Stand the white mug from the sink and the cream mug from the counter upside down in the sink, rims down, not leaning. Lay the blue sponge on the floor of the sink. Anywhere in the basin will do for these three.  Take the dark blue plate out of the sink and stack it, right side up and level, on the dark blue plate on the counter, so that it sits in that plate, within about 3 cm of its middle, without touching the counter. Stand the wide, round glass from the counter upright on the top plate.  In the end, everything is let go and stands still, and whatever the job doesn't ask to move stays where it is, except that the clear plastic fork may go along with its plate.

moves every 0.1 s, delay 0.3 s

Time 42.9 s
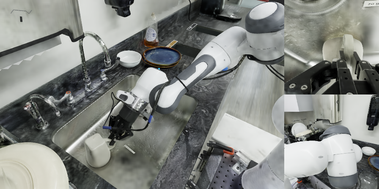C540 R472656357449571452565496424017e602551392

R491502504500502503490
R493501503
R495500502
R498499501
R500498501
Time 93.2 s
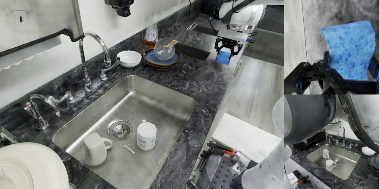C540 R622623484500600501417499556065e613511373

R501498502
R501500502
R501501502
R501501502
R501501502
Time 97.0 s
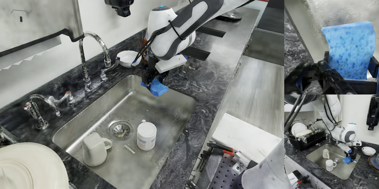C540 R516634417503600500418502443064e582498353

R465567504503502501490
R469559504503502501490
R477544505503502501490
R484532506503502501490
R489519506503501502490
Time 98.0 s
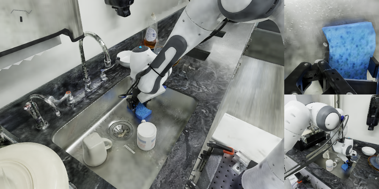C540 R502669416503600499418502443064e567520369

R495503500503501501490
R496502500503502502490
R496502500502502502490
R497502499
R499502497
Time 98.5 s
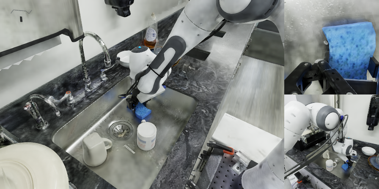C540 R502669417504600501418503442063e566520369

R500502497
R500502497
R501501497
R501501497
R501501497
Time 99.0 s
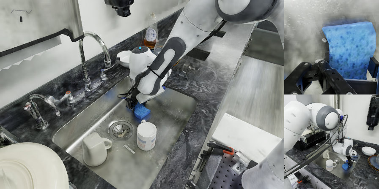C540 R501669418502600502417503444063e565520368

R501501497
R501501497
R501501497499500499524
R501501497499500499525
R501501497499500499525
R501499499500500500518
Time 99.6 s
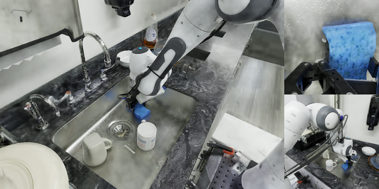C540 R501669418502600503417503444063e565521369

R500494503500500500509
R500492506
R500492506
R500492505
R500493504
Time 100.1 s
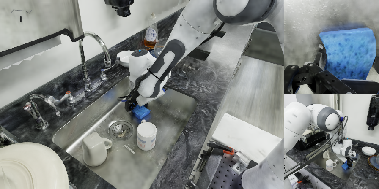C540 R501671416502600501417503444088e565521369

R501496502
R501498500
R501500498
R501501498
R501501498
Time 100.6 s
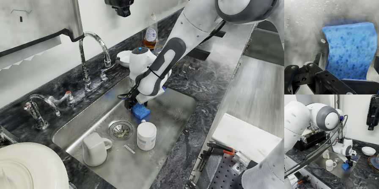C540 R501669418502600503417503444088e565520368

hold
hold
hold
hold
R500496500
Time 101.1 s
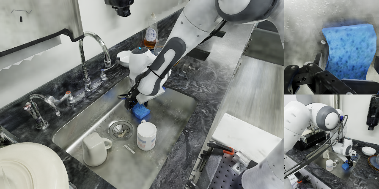C540 R501669417502600502417503444088e566520368

R500492500
R500482500
R500473499
R500462498
R501454496
R503453494
R505454493
R506460493
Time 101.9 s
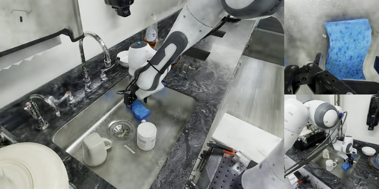C540 R500662418502600502418503444088e568517367

R507467493
R506475493
R505481493
R504489494
R504494494
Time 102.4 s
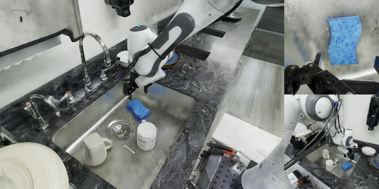C540 R499646418503600502418504443088e572508362

R503498495
R503499495
R502499496
R502499496
R501498497
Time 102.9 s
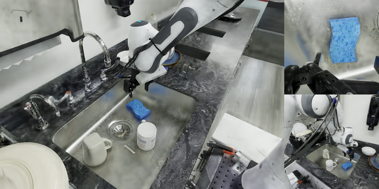C540 R500643418503600502418504443088e573506360

R501498498
hold
hold
hold
R498501501
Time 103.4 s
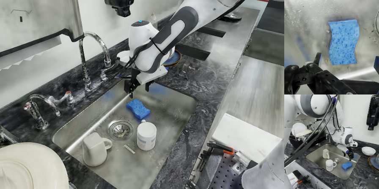C540 R501642417503600501417503444088e574505359

R498501501
R498501501
R499501501
hold
hold
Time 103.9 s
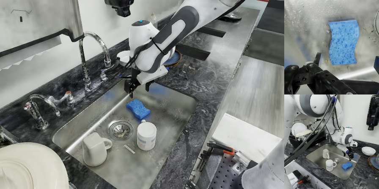C540 R501642417502600502417503444088e574505359

hold
hold
hold
hold
hold
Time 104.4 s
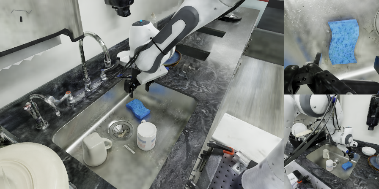C540 R501642417502600502417503444088e574505359

hold
hold
hold
hold
hold
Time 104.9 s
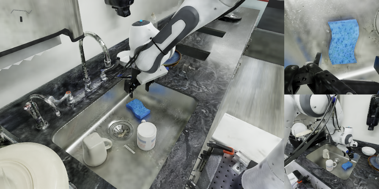C540 R501642417502600502417503444088e574505359

hold
hold
hold
hold
hold
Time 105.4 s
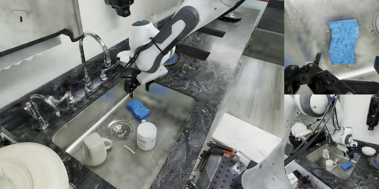C540 R501642417502600502417503444088e574505359

done
